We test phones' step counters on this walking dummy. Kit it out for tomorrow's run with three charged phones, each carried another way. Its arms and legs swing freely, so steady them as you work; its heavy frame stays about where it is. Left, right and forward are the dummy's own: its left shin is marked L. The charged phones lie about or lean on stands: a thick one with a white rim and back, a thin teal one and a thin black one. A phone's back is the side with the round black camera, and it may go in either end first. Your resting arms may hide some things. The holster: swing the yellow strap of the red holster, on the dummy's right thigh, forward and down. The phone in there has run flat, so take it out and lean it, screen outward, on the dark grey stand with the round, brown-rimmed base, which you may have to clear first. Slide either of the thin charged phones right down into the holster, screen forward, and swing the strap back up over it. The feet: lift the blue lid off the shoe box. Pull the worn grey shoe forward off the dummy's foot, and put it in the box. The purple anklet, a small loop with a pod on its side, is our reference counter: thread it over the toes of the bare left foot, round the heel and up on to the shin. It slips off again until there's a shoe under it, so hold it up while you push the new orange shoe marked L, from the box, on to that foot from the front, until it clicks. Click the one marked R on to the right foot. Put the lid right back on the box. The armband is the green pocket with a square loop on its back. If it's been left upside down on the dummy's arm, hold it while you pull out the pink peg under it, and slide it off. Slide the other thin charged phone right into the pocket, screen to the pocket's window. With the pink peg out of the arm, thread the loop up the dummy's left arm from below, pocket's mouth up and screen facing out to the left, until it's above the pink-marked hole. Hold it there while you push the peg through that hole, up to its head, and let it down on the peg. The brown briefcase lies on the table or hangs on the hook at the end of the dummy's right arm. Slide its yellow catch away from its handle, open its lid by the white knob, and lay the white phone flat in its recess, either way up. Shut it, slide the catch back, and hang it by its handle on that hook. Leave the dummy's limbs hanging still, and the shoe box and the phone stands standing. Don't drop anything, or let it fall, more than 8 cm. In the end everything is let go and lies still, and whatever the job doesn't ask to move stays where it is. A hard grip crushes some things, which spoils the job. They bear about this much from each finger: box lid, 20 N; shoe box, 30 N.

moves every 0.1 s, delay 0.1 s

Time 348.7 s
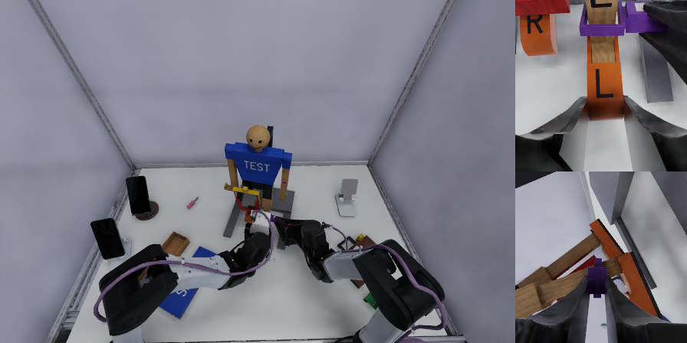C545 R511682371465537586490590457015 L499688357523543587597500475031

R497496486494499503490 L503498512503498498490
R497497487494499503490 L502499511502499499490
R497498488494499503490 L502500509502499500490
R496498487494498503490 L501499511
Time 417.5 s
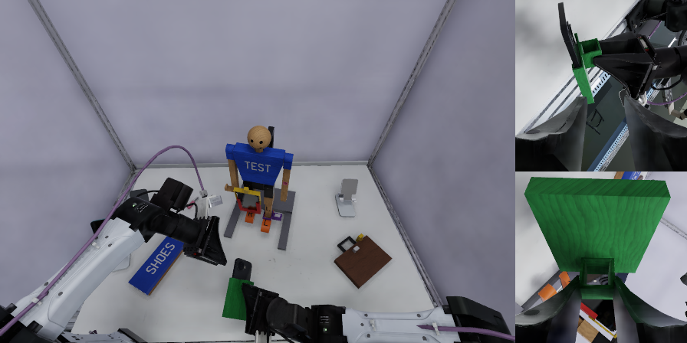C545 R486672308426554540438422491030 L472647316572570499565432467035

R500490507501506505490 L498523496495499516500
R499490507501505505490 L496519500496498513500
R498489505501503505490 L496517501496497512500
R497490503501502504490 L497516501496497511500
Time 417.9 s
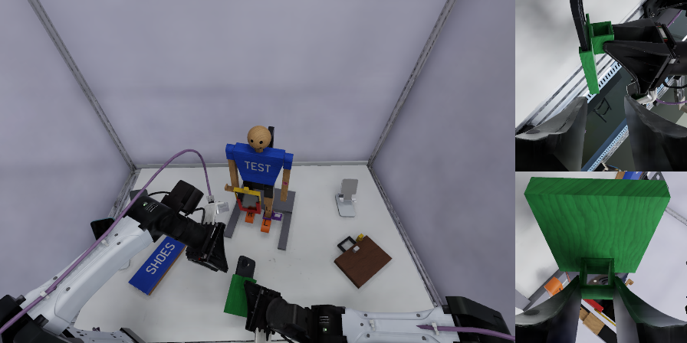C545 R487672310428554544438422494030 L473650313564577495571439466035

R496491502501500504490 L498517499496498511500
R496492501501500504490 L498518498495498512500
R497495501 L498517499496497511500
R498497499 L497514501496497509500
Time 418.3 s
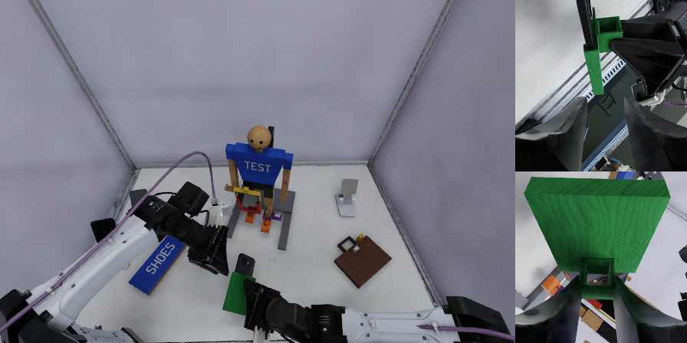C545 R487670310427551545440420495030 L473652312559580492574442465035

L497512503497496508500
L496511504497495507500
L497510504497495506500
L497510503497496505500
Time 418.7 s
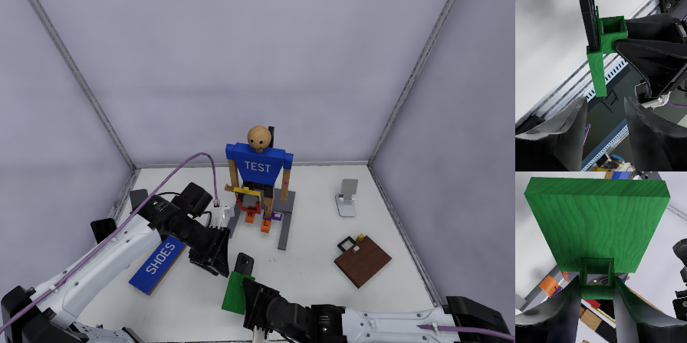C545 R486670311426550545441419494030 L473653311557582492575444465035

L497510503497496505500
L497509503497496505500
L498507502498497503500
L498504501
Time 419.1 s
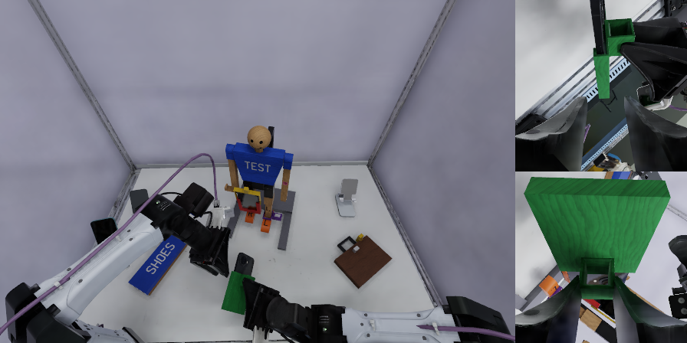C545 R486670311426550545441419494030 L473655312554584491578446468035

L499502500
hold
hold
hold
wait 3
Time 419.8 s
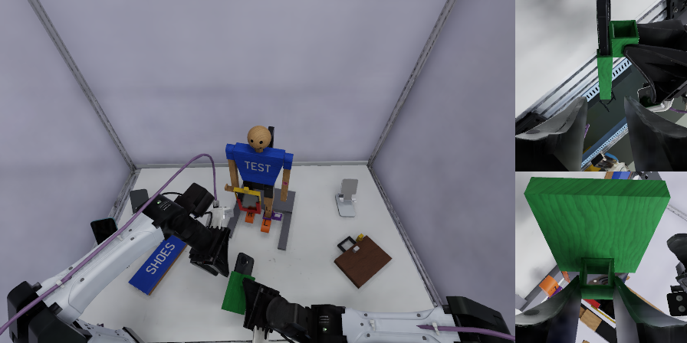C545 R486670311426550545441419494030 L473655312553584491579447469035

hold
hold
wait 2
L507506500
L512512500500499499500
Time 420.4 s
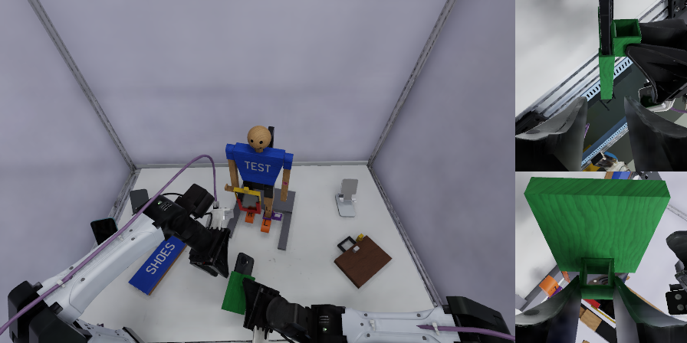C545 R486670311426550545441419494030 L472656312553584491579447469035

L515515500
L515514501
L514511504
L511511505
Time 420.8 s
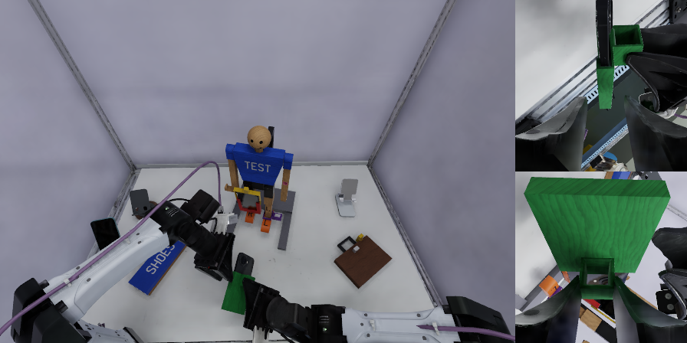C545 R486670311426550545441419494030 L475660311553584490579446470035

L510511505
L507509504
L507509504
L507509504
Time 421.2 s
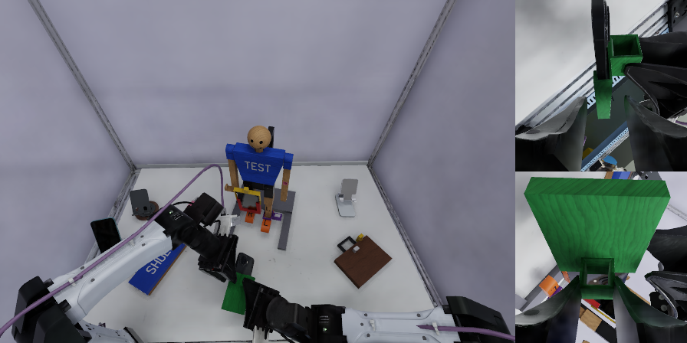C545 R486670311426550545441419494030 L478662311554583491578446470035

L507511503
L506511503
L505508503
L504506504
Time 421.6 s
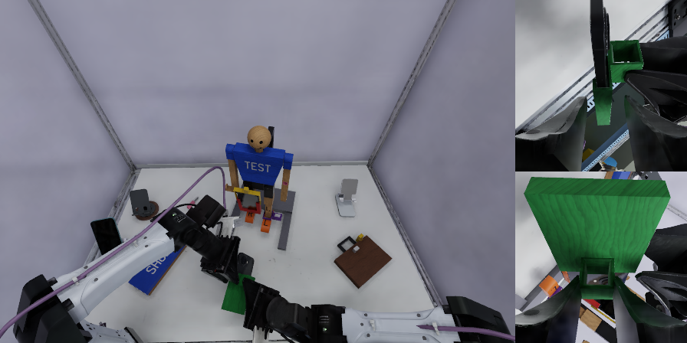C545 R486670311426550545441419494030 L479664311554583491578446470035

L503504504
L502504503
L502504503
L502504503
L502504503
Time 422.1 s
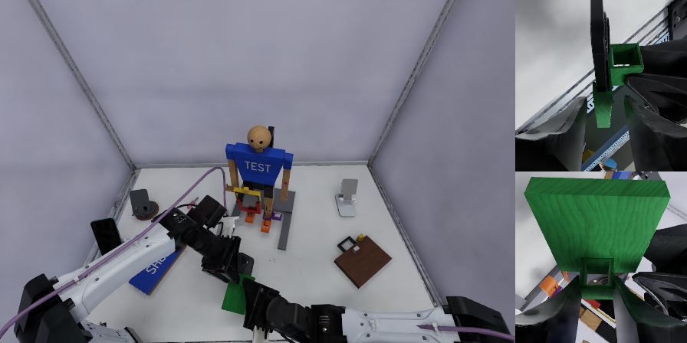C545 R486670311426550545441419494030 L479664311554584491579446470035

L501502502
hold
hold
L500499500500500499466
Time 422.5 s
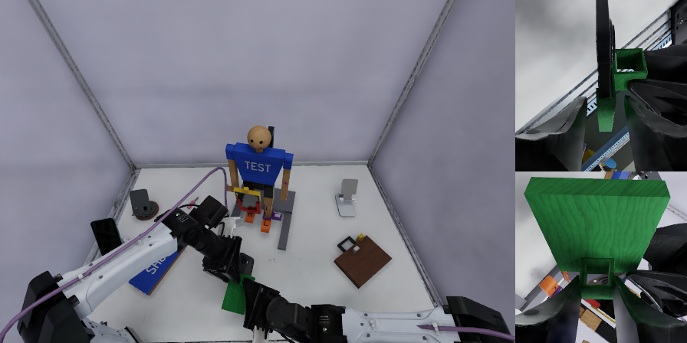C545 R486670311426550545441419494030 L479665312553584492579447470035

L500499500499500499466
L500499500499500499479
L500499500499500500486
L500499499499500500486
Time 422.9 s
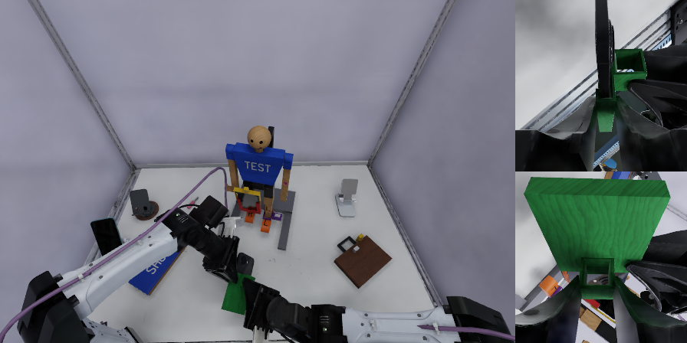C545 R486670311426550545441419494030 L480665311554584491579447470016

L501499499499501500486
hold
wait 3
L500498500
L500498500
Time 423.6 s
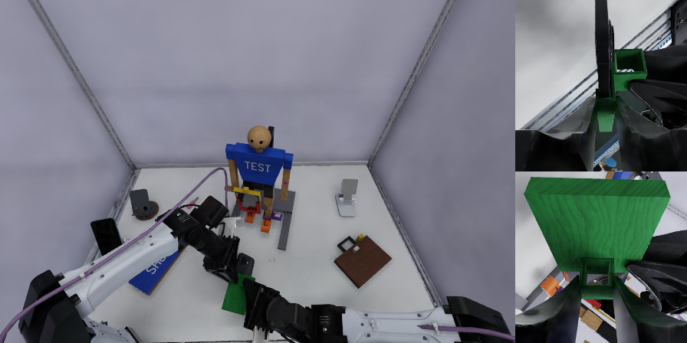C545 R486670310426551545441419495030 L480666311553584491579447470016

L500498500
L500498499
L500498499
L500498499
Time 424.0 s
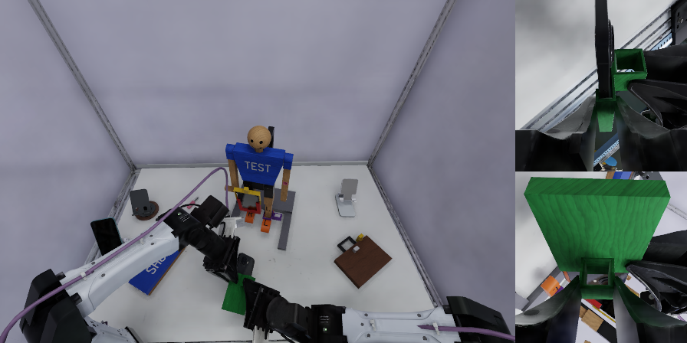C545 R486670310426550545442419495030 L480666311553584490579447470016

L500498499
L500498499
hold
R500500500501500499517
R500500500501500499517
R500500501501500499516
R501502501
R502504500 L502498502
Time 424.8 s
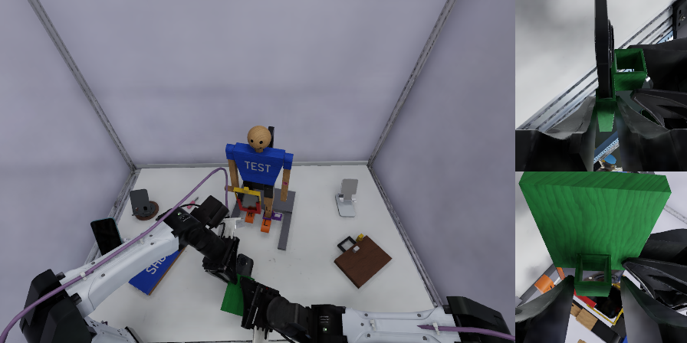C545 R486669311426549546442419492045 L479666311552585489580447470016

R502504500 L502498502
R502504500 L502498502
R513497493497501500500 L502498502
R524490486497501500500 L502498502
R525489485 L502498502
R532493487492503502488 L502499502
